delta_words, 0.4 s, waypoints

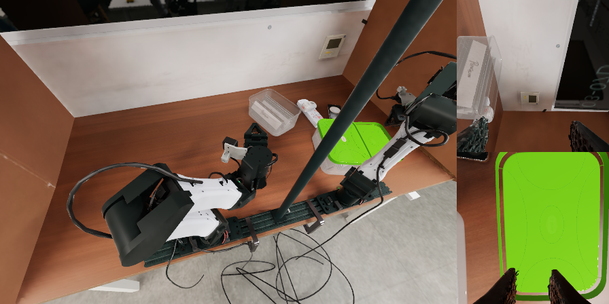R 655 523 554, 2 94 34, 100 0 -6, 23. L 85 449 429, 6 2 100, -1 -100 2, 55. Camera 667, 0 79 61, 100 0 0

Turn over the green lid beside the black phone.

R right 122 down 67 away 42 tipnear 1 ccw 2 tipleft 1 close 1 L right 0 open 1
